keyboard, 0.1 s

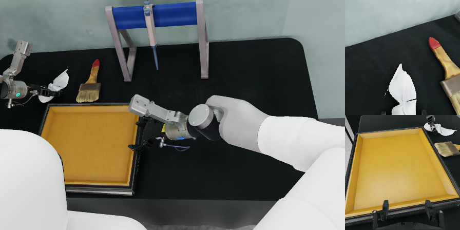R -213 779 407, -83 53 20, 24 1 97, 69. L -570 851 650, 23 82 53, 92 -1 -39, 68. Camera 875, -12 85 51, 99 14 0

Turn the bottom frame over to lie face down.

L> r1
